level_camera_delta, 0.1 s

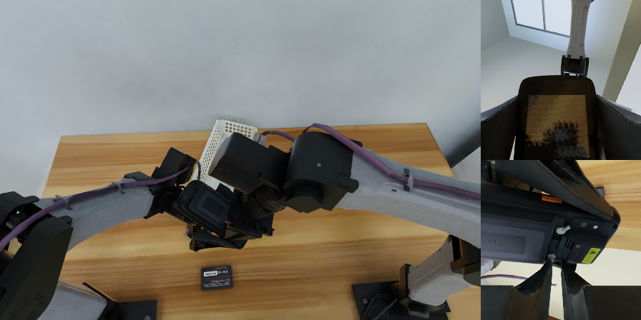R 1 517 165, -36 92 13, 91 38 -17, 9. L 16 545 183, 90 11 -42, 42 2 91, 75. Camera 742, 3 85 53, 100 -4 0

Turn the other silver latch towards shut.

R506481499502500500501 L500501500501500500459
